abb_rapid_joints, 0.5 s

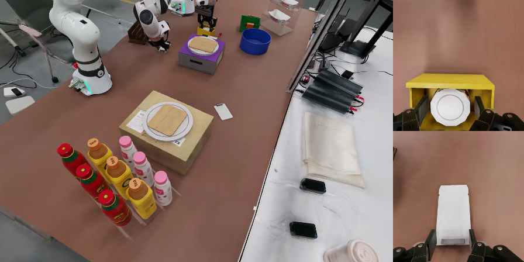R joints 78 16 -4 -143 120 161 -145, 127 -59 22, -13 56 -82, 97 24 0, 50. L joints -6 3 -34 -160 -1 165 56, 292 275 44, 0 -6 -100, -100 8 0, 65. Camera 846 -1122 841, -22 55 -80, 90 44 6
T_ROB_R: MoveAbsJ [77.9,16.2,-3.7,-143.1,119.9,160.9,-144.9], vmax, fine, tool0;
T_ROB_R: g_MoveTo 49.6;
T_ROB_L: MoveAbsJ [-6.5,3.2,-34.1,-160.4,-1.0,164.8,56.3], vmax, fine, tool0;
T_ROB_L: g_MoveTo 64.6;

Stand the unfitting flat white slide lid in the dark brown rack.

T_ROB_R: MoveAbsJ [78.0,16.2,-3.8,-143.1,120.0,160.9,-144.9], vmax, fine, tool0;
T_ROB_R: g_MoveTo 9.6;
T_ROB_L: g_MoveTo 65.0;
